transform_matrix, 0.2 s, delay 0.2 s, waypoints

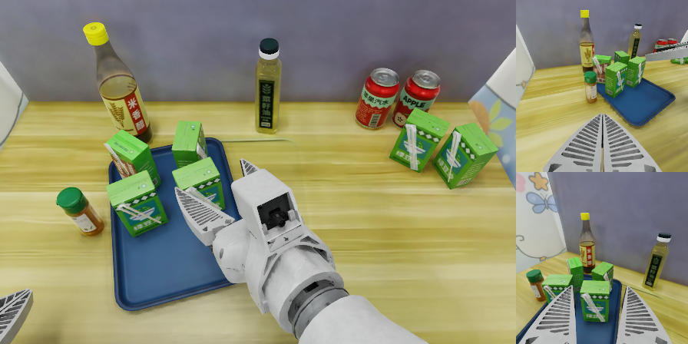R 488 183 135, 79 46 -39, 50 -87 -1, 89. L 334 414 95, 80 -28 -53, -33 -94 0, 0. Camera 208 121 556, 58 0 -82, 1 -100 0
right matrix: 0.346 0.500 0.794 0.488 0.187 -0.866 0.464 0.183 0.919 -0.012 -0.393 0.135; gripper: 0.089
left matrix: 0.497 -0.335 0.801 0.334 -0.179 -0.942 -0.283 0.414 0.849 -0.002 -0.528 0.095; gripper: 0.000

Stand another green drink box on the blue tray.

right matrix: 0.369 0.330 0.869 0.503 0.126 -0.944 0.305 0.060 0.921 -0.004 -0.390 0.136; gripper: 0.090
left matrix: 0.503 -0.337 0.796 0.334 -0.187 -0.941 -0.281 0.414 0.844 -0.007 -0.537 0.095
